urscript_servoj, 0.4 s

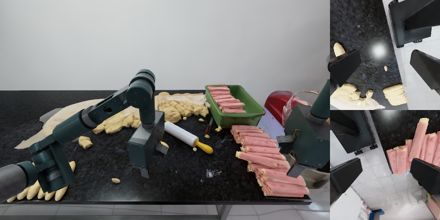R joints -28 49 61 -113 83 136 -14, 413 -365 212, 0 -1 -100, 95 -32 0, 80. L joints -150 -103 153 -95 -59 122 16, 428 52 180, 0 1 -100, -96 29 0, 80. Torso joints 28. Base. Camera 100 0 601, 83 2 -55, 2 -100 0
servoj([-0.4911, 0.8513, 1.0694, -1.9764, 1.4524, 2.3720, -0.2378]) # right
rq_move(0) # right
servoj([-2.6219, -1.7919, 2.6733, -1.6583, -1.0283, 2.1349, 0.2722]) # left
rq_move(0) # left
set_torso([0.028])
set_base([0.000, 0.000, 0.0000])

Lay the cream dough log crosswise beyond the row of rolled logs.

set_base([0.021, 0.000, 0.0000])
